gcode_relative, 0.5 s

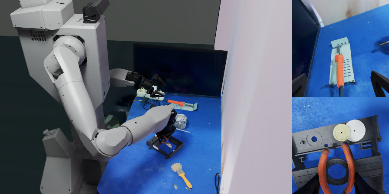R 467 -111 48, -13 13 -98, 73 69 0, 47. L 448 252 137, 93 0 -36, -12 -94 -32, 89. Camera 495 -1290 1137, -9 82 -56, 99 11 0

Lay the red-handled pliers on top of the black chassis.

T1 G91 G1 X0.8 Y0.0 Z-1.0 A0.1 B-0.3 C-0.1 S62.3
